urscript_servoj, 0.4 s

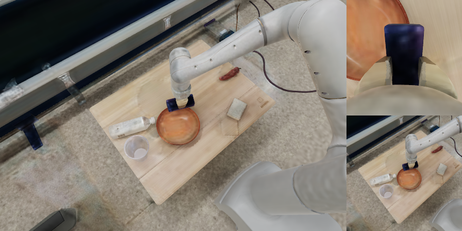R joints 10 51 47 79 -38 68 -185, 590 76 87, 0 -1 -100, 91 -41 0, 51. Camera 241 413 900, 35 -29 -89, -64 -77 0
servoj([0.1678, 0.8953, 0.8144, 1.3726, -0.6706, 1.1784, -3.2250])
rq_move(157)

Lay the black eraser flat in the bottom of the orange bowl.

servoj([0.2078, 0.8660, 0.8884, 1.4715, -0.7058, 1.1553, -3.3031])
rq_move(235)
